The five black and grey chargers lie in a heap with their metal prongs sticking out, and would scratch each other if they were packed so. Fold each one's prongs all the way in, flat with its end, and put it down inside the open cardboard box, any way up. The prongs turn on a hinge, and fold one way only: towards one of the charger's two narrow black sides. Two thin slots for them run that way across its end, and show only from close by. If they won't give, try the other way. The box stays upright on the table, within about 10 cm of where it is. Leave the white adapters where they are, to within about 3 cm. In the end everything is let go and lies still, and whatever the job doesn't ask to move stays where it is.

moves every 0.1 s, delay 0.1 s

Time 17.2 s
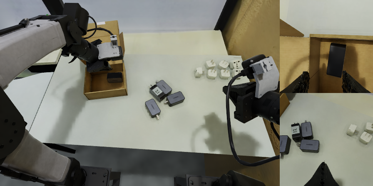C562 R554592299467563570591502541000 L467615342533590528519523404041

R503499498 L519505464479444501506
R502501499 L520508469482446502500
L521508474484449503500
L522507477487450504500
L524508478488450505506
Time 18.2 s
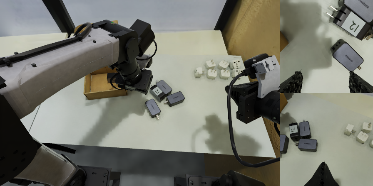C562 R555591299469564570591500541000 L498619311514599504597487477055

L523513481495439513505
L522518481496440514505
L512522489499452513500
L505523498502464511500
L497515508505477509500
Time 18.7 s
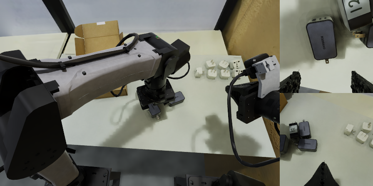C562 R555591299469564570591500541000 L509625300503600495594499535060

L494510512507486507500
L493508514507492506500
L493507513507495506500
L493508513507497506500
L493507513507498506500
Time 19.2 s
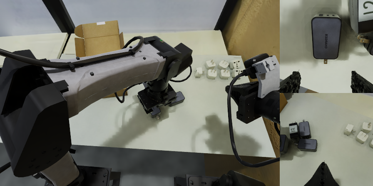C562 R555591299469564570591500541000 L509626300502600495589500545060

L493507513507498506500
L493507513507498506500
L493507513507498506500
L493507513507498506500
L493507513507499506500
L494507512507499506500
L495507511506499505500
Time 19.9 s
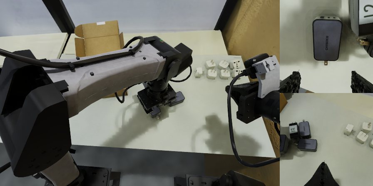C562 R555591299469564570591500541000 L509626300501600496589501545060

L495507511506499505500
L496507510505499505500
L496507510505499505500
L496507510505499505500
L496506510505499504500
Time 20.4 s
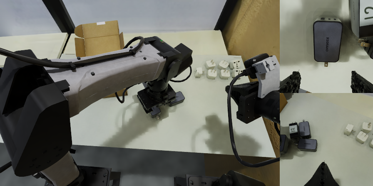C562 R555591299469564570591500541000 L508626300501600496589501546060

L496505510506500504500
L497505509505500503500
L497504508505500503500
L497504507504500503500
L496504507504500503500
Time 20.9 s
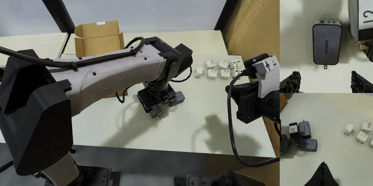C562 R555591299469564570591500541000 L508626301500600498589501546060

L496504506504500503500
L496504506504500503500
L495509513505501503500
L494513520507502502500
L494524521507503502500
L493533520506503502500
L492538517505503503500
L493537514505502503500
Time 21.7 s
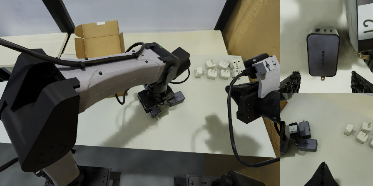C562 R555591299469564570591500541000 L508634304500600499589500545060

L493530511505502503500
L492525509504502503500
L491516509504502503500
L491510508503502503500
L495504504502501502468
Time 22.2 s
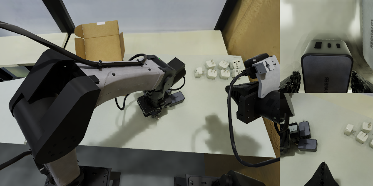C562 R555591299469564570591500541000 L507641303499600499590501544060

L498501500501501501468
L498501500501501501483
L498502500501501501489
R495501500499496501500 L492483504502501502489
R490503501498491502500 L487465506504501503489
R475507502497479504500 L489446502501497500490
